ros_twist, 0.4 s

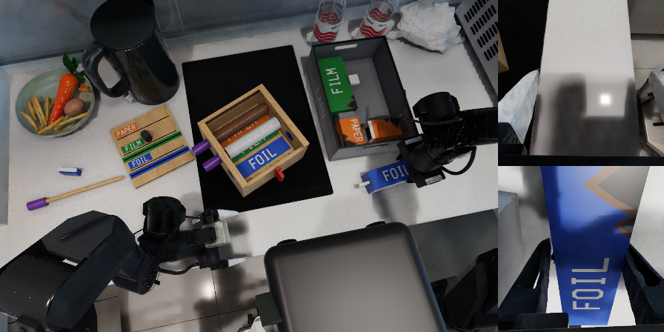R 275 -364 34, 0 0 -100, -100 -7 0, 46. L 224 48 40, -3 -85 -53, -100 4 0, 85. Camera 162 40 743, 29 -7 -96, -24 -97 0

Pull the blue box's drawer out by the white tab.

right_twist: {linear: {x: -0.028, y: 0.087, z: 0.083}, angular: {x: 0.00, y: 0.02, z: -0.05}}
right_gripper: {position: 0.000}
left_twist: {linear: {x: -0.022, y: -0.090, z: 0.006}, angular: {x: 0.40, y: 0.02, z: -0.03}}
left_gripper: {position: 0.032}
